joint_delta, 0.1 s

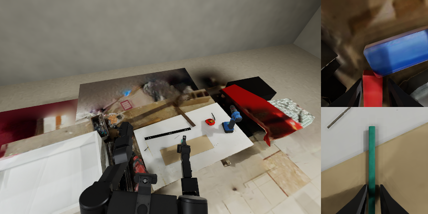R joints -15 8 7 -86 -9 -8 73, 481 -225 37, 46 0 -89, -3 -100 -1, 18. L joints 55 1 22 24 12 62 -49, 580 295 15, 9 13 -99, 96 -28 5, 35. Camera -57 -63 1210, 64 4 -77, 7 -100 1

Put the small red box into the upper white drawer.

R505500501497501499498490 L496497475504531509505495
